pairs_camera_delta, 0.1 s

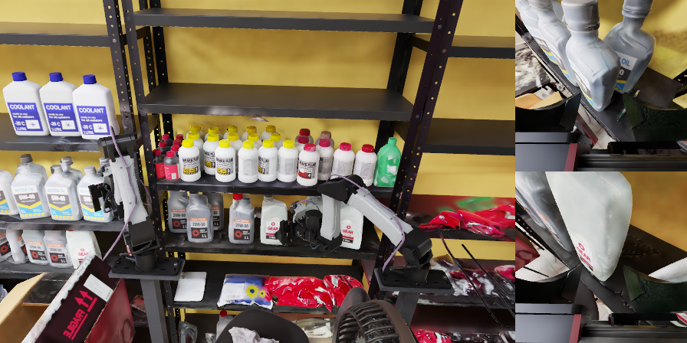R 112 245 1487, -63 -20 75, 77 -29 57, 87. L -583 99 1373, -68 -22 70, 73 -29 61, 87. Camera 986, 2 -88 -47

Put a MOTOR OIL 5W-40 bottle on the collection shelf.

R: position x=-19 y=-6 z=+10 rotation rx=+2.1 ry=-9.6 rz=-2.7 | L: position x=-28 y=-11 z=+8 rotation rx=+2.2 ry=-8.6 rz=-3.4
